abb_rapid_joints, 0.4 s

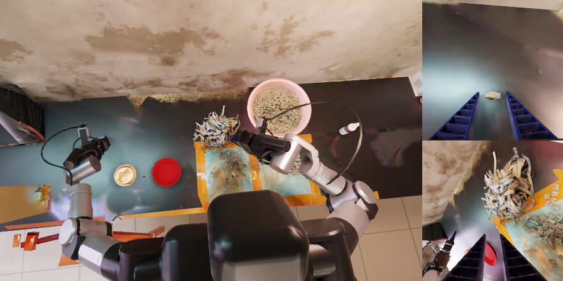R joints -25 -48 28 -127 -48 64 3, 378 -70 163, 47 48 -74, -46 -58 -67, 24. L joints -20 53 -16 -54 72 25 106, 483 530 15, 69 8 -72, 11 -99 0, 44. Camera 141 39 1121, 24 -3 -97, -10 -99 0
T_ROB_R: MoveAbsJ [-25.2,-47.9,28.2,-126.8,-48.0,64.2,3.5], vmax, fine, tool0;
T_ROB_R: g_MoveTo 24.3;
T_ROB_L: MoveAbsJ [-20.5,53.0,-16.1,-53.6,72.5,24.9,106.1], vmax, fine, tool0;
T_ROB_L: g_MoveTo 44.0;

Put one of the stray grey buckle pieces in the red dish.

T_ROB_R: g_MoveTo 24.4;
T_ROB_L: MoveAbsJ [-19.6,52.6,-16.2,-53.7,72.9,24.2,106.7], vmax, fine, tool0;
T_ROB_L: g_MoveTo 43.7;
